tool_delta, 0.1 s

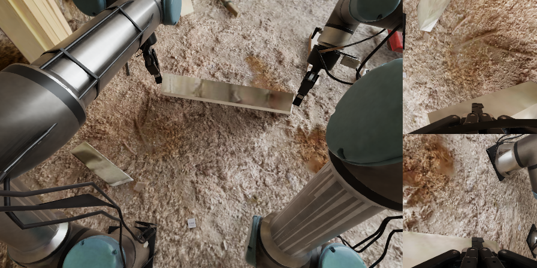R 301 579 356, -31 75 -58, -49 -65 -58, 1. L -147 570 440, 21 88 -42, -15 46 88, 0. Camera 764, -1 92 39, 100 1 0

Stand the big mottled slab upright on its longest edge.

R491490483498500500499 L488515487504500499501
